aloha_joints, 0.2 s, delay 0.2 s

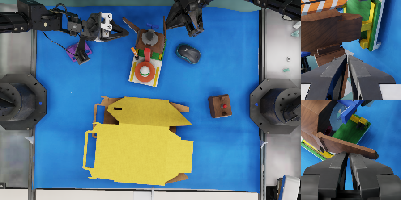R joints -52 26 11 62 58 -113, 266 -61 91, -32 70 -64, 91 41 -1, 0. L joints 50 16 40 73 -47 55, 240 88 90, 0 -89 -45, 5 45 -89, 0. Camera 3 -3 722, 2 0 -100, 2 -100 0
[0.878, 0.272, 0.691, 1.278, -0.825, 0.962, 0.00, -0.907, 0.446, 0.200, 1.082, 1.009, -1.967, 0.00]

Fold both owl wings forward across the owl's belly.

[0.855, 0.281, 0.694, 1.247, -0.836, 0.947, 0.00, -0.875, 0.485, 0.112, 1.045, 1.070, -1.958, 0.00]
